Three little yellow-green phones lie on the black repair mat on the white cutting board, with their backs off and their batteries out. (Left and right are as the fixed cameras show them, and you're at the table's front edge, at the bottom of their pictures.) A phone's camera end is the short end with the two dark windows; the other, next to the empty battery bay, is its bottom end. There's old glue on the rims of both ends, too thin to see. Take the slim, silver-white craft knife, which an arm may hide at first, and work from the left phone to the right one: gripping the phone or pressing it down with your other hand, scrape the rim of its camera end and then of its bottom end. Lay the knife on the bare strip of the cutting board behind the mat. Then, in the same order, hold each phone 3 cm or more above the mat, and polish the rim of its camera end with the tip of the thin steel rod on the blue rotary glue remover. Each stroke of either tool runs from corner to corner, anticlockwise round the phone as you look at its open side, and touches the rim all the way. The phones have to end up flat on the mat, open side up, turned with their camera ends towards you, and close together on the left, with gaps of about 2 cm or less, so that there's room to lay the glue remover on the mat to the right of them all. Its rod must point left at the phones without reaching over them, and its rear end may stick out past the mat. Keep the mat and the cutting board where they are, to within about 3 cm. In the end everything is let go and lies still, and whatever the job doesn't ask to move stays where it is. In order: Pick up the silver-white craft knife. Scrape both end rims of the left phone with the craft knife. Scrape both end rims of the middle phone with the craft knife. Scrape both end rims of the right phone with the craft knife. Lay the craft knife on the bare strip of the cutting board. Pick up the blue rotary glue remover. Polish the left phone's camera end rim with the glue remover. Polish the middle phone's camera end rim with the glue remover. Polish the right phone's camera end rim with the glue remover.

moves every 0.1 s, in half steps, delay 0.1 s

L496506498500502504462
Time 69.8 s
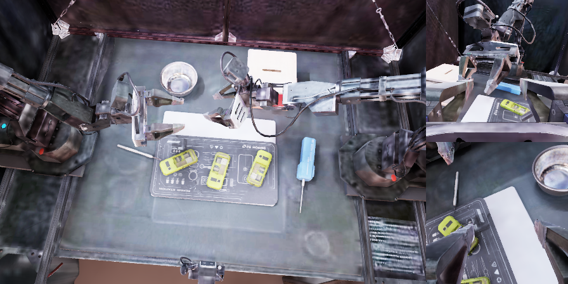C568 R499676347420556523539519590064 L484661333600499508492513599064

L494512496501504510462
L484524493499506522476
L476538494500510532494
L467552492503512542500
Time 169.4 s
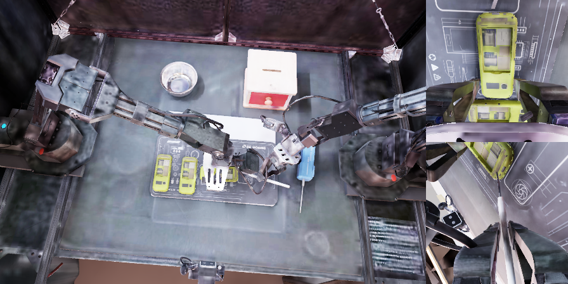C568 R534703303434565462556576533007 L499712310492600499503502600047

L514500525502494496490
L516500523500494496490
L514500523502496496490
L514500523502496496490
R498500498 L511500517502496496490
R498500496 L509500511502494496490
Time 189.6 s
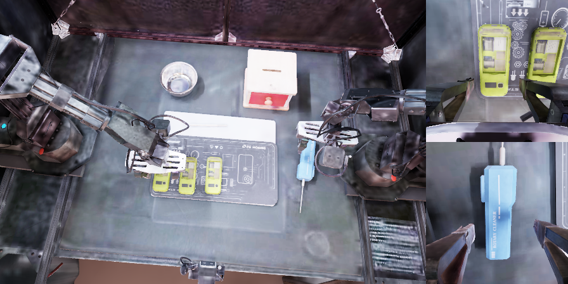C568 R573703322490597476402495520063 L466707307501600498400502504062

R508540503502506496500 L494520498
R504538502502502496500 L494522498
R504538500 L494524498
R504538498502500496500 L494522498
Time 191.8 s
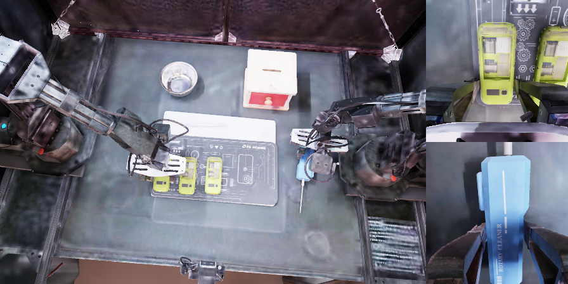C568 R573714322494597478402499522035 L466713306500600498400501504046

R498500500500500500465 L502500500500498500460
R500500500500500500465 L500500502500500500460
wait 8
L500494500
L500490502
R500490500 L500476500
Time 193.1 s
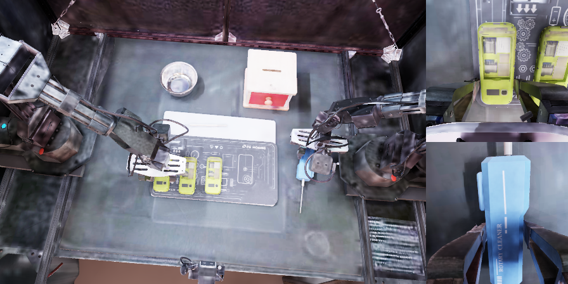C568 R573714322494597478402498521035 L465713306500600498400500504046

R498480500498500502490 L504462502
R498462500498500504490 L508446501500496498490
R496448502496500506490 L512440503500492496490
R490434505497502508490 L517446515500468496490
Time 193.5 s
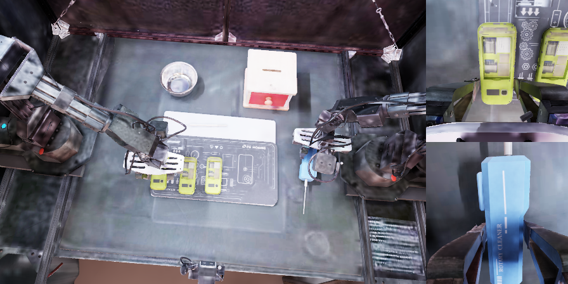C568 R574711321493597477402498520035 L464708307498600499400498503046

R488428505494506506490 L522454529500448496490
R478434499488520505490 L530468552500414496490
R468440494480534503490 L535478568502390496490
R447452490470554502490 L535484578502376496490
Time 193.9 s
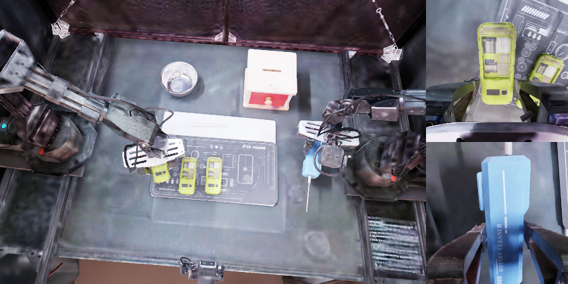C568 R573700321490596473404497526035 L466703312498600499407498463046

R435460484462568501490 L536486582502370494490
R424470479454580495490 L535486576502382494490
R420476477447584492490 L533486568502394494490
R416478478445582488490 L525488550500424496490
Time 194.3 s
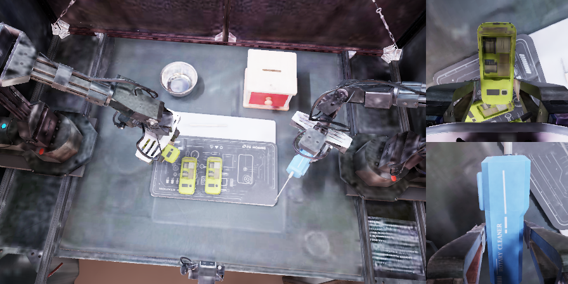C568 R562695315477586455427515567035 L470702327499600500468500405046

R414476480445580486490 L522490537500448496490
R414476478443578484490 L517492519500474496490
R412476480441576482490 L511496509500490498490
R413476482440572478490 L510494503
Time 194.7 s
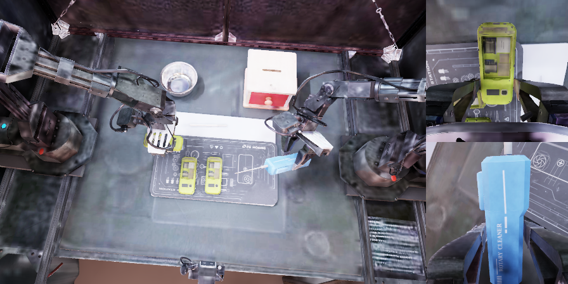C568 R550692309462572442469549581035 L471701331500600500489500401046

R415476482440568476490 L510496503
R416476478440562476490 L510494503
R416476476440558476490 L508496503
R422480479448546477490 L506496504
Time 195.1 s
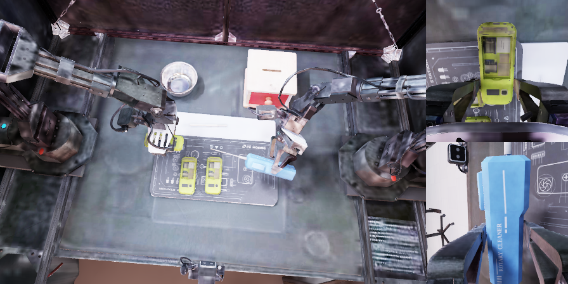C568 R539690305451559436508576564035 L472701331500600500489500401046

R427482485457538483490 L504498502
R437488492471522490490
R446494500484512495490
R450498503492504501490
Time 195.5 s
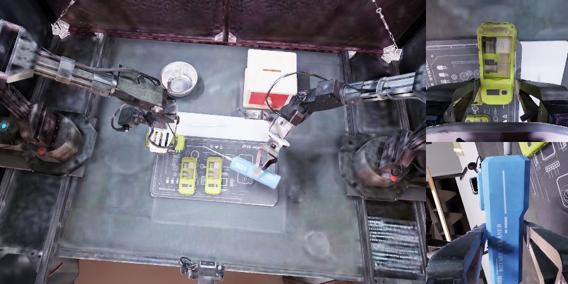C568 R529689302444550434530587540035 L472701332501600500490500401046

R454500505
R460500505
R464498504502498504490
R470494504
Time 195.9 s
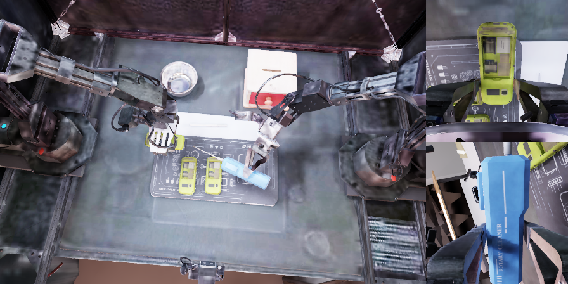C568 R522692302445549433532587537035 L472701332501600500490500401046

R476492506502498506490
R482490505500498506490
R488490505500498506490
R488488503502498506490
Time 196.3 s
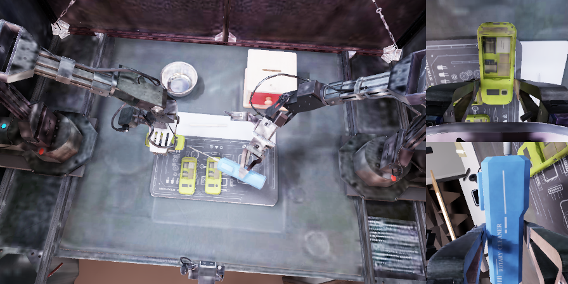C568 R521692302445549432532587538035 L472701332501600500490500401046

R490488505502500506490
R488486505503500508490
R490488505500500506490
R494490502
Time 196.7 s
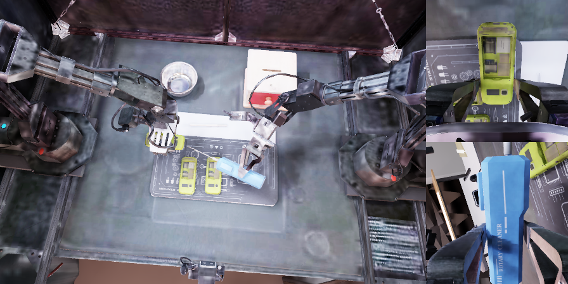C568 R520692303445549432531587538035 L472701332501600500490500401046

R496494502
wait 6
R498500502
R496502502
R490508501
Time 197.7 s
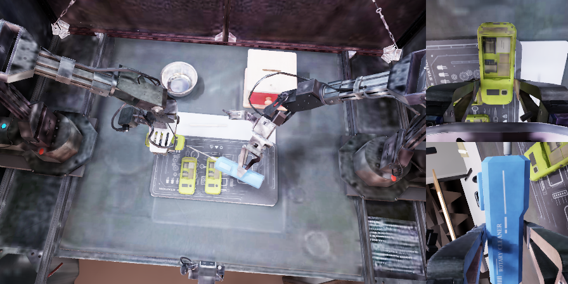C568 R519691303444548432529588538035 L472701332501600500490500401046

R484516501500498498490
R482520503
R486524499500498494490
R492520497
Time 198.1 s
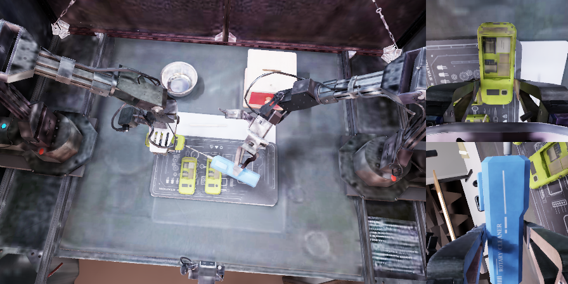C568 R516692304444548432529588538035 L472701332501600500490500401046

R496518496
R500516494
R502516494
R502518494498498494490
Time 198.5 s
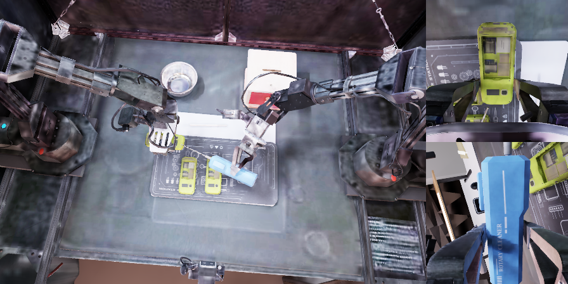C568 R515693304444548432529588538035 L472701332501600500490500401046

R502518494498498494490
R502516494
R504514494
R504512494
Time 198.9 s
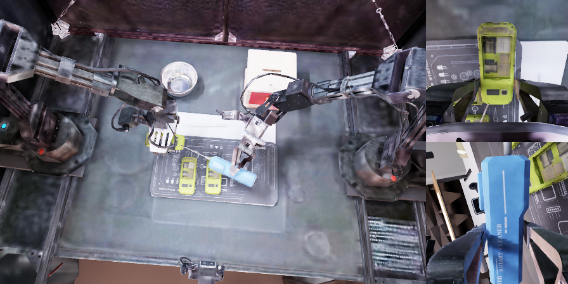C568 R515695304445549432530587538035 L472701332501600500490500401046

R504510494
R502508494
R504508494
R504508494
R502506494
R504506494
R504506494
R504504496
R504504498
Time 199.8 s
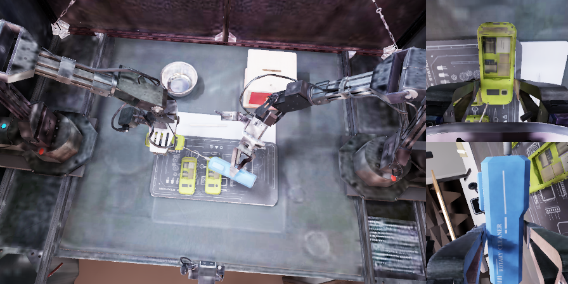C568 R515695304445549432531587538035 L472701332500600500490500401046

R504502496
R502504498
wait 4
R502502498
R498500498
R500498494500498500490
R498498496
